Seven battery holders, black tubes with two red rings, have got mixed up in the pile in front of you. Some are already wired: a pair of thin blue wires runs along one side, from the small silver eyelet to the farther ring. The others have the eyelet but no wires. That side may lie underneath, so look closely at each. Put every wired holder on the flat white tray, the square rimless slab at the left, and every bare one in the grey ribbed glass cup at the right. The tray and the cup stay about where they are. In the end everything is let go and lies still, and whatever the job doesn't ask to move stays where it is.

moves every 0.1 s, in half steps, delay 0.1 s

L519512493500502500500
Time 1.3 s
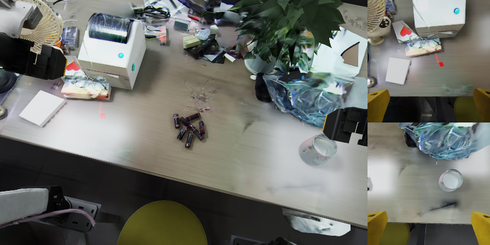C564 R598599296513587548597498477094 L428600333510588547597501478094

L538526488498506500500
L557536479499510502500
L564534475500514502500
L560530474500514502500
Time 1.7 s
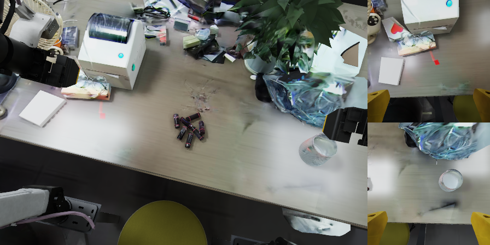C564 R598599296513587548597498477094 L433606332511589544597501474094

L560532476500514502490
L562536478501514504490
L566540477500516502495
L542522485502508501500
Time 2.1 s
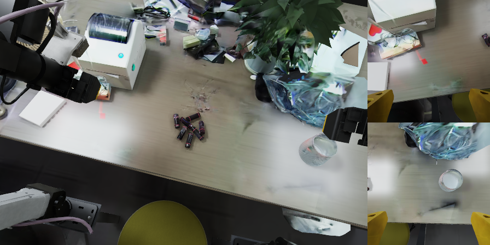C564 R598599296513587548597498477094 L446614328516590540592501462085

L542522485502508501485
L550526487502512501485
L565538481500518502493
L544526487500510502500
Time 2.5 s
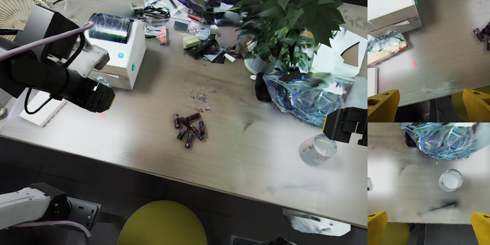C564 R598599296513587548597498477094 L454619326518591539590502455071

L545530491500510502485
L554536494500512502485
L567548489497518503493
L545538491497512503500
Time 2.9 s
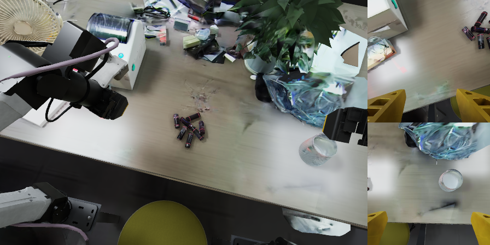C564 R598599296513587548597498477094 L464625324521590537584502446056

L546536493497512503485
L556536494498514500485
L572546492498518500493
L549538490497512503500
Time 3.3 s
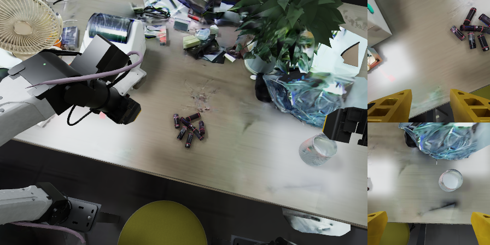C564 R598599296513587548597498477094 L474631323524591534579502439042

L549536490497512503493
L558536493500516500493
L572548492498520500500
L547538490497514503500
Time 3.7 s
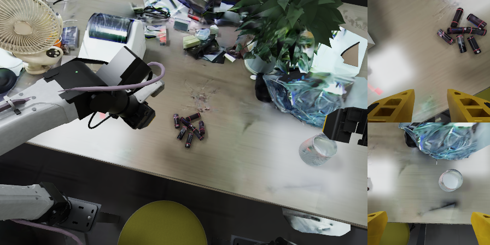C564 R598599296513587548597498477094 L483636323527591532574501433036

L549538490497514503500
L562536492500518500500
L572542492500520500500
L553534491498516500500
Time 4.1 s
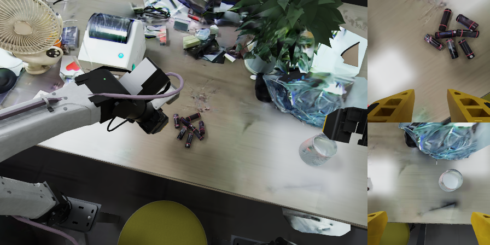C564 R598599296513587548597498477094 L492643322528592529569501427036

L546522494500514500500
L547514496501514498500
L549512498501514498500
L547506498501514496500
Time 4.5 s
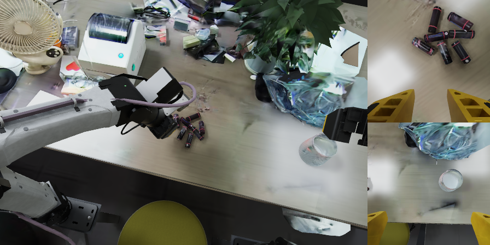C564 R598599296513587548597498477094 L498649321528593526565502424036

L544498501503514495500
L544492501504512493500
L542492502504512493500
L540492502502512493500
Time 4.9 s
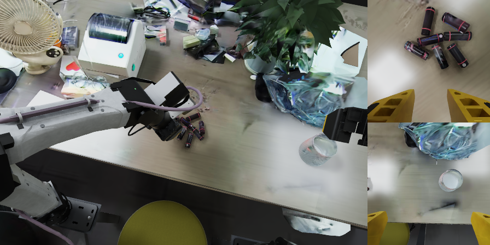C564 R598599296513587548597498477094 L501652321528593525563502422036

L540494502503512495500
L539494500502512493500
L535490499502510493500
L529486501502508493500
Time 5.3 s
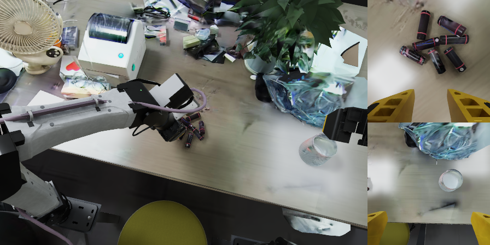C564 R598599296513587548597498477094 L504654321529593524561502421036

L527484501503508495500
L527484501503508495500
L525486500503508495500
L523488500503508495500
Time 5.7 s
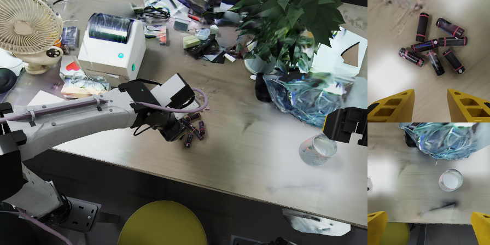C564 R598599296513587548597498477094 L505653321529592524561502421035

L516490500501506496500
L512492499
L506496500
hold
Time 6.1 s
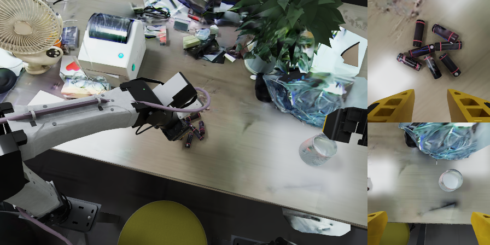C564 R598599296513587548597498477094 L507652321532592524559501419035

hold
hold
hold
L498514490501486498500
L497530480503470497500
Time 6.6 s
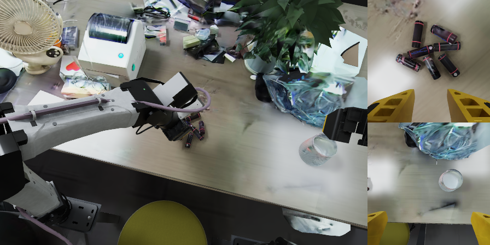C564 R598599296513587548597498477094 L507652321532592524558501419035

L485550467501458498500
L468560465500448500500
L464554472503442497500
L465544476507440494500
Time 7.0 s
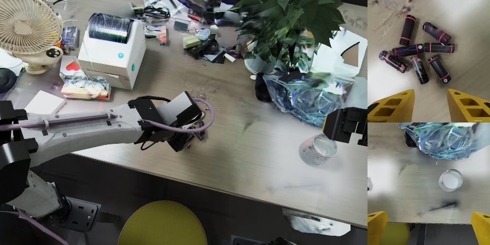C564 R598599296513587548597498477094 L510659316533590529568499427035

L465540478508440492500
L466536480508442492500
L465528492507454496500
L465522501504468501500
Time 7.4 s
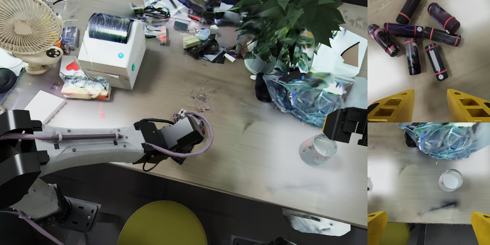C564 R598599296512587548597498477094 L510666310530588538583497444035

L467524508503478505500
L470530505502484508500
L469538502501488510500
L469542500499490513500
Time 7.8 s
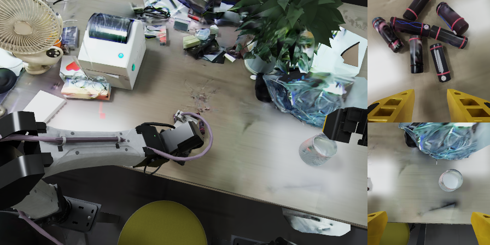C564 R598599296512587548597498477094 L509667311528587541587496451035

L469540500499492513500
L469540500501492512500
L471530499501492510500
L469524500502492510500
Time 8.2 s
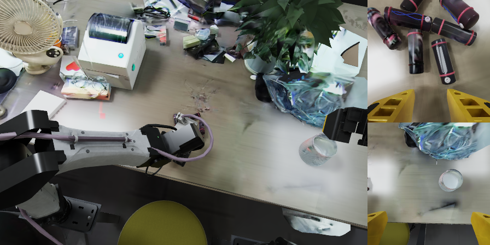C564 R598599296512587548597498477094 L509671311525588540587497451035

L469520500502492510500
L469518500502492508500
L469520500502492508500
L471520499502492508500
L482512509501494506500
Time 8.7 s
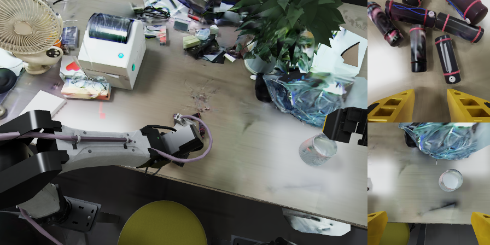C564 R598599296512587548597498477094 L508672311523588541588499452035

L497506519
L504504526
L512498532
L513496536
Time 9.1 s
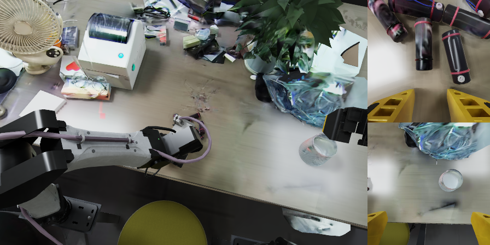C564 R598599296512587548597498477094 L507674311521589541589500453035

L513496536
L512496532
L512498530
L509498529
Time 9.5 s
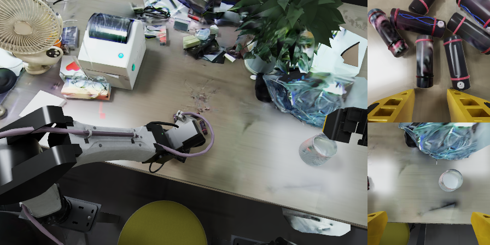C564 R598599296512587548597498477094 L509674315521588542589501455035

L511496528
L508498523
L506498517
L505498513
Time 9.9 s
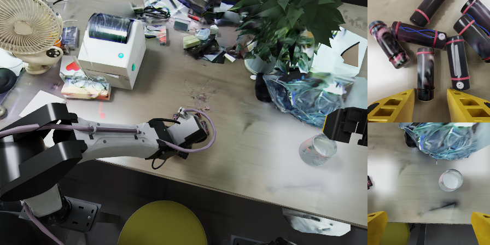C564 R598599296512587548597498477094 L510674317521588543589501455035

L505498511
L503498512
L503498512
L502498508
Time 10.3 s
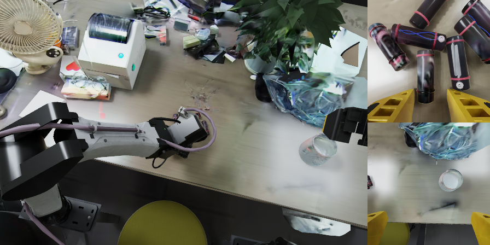C564 R598599296512587548597498477094 L510674318521588543589501455035

L501498504
hold
hold
hold
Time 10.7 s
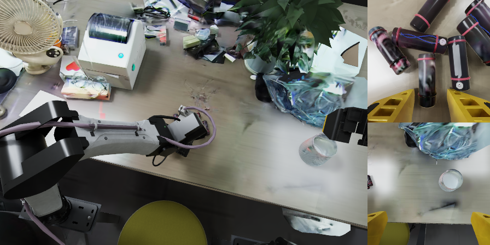C564 R598599296512587548597498477094 L510674319521588542589501454035

hold
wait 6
L502498501500500500475
L502498501500500500475
L502498501500500500488
